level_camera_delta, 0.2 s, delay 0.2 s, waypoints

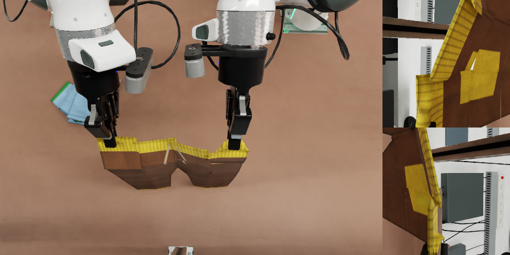R -160 534 153, 2 80 -60, -4 -60 -80, 12. L 80 500 140, -2 69 -73, 2 73 69, 12. Camera 1040, 0 95 32, 100 0 0

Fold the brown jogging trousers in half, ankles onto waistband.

R500498489496502504488 L497499494500500500488
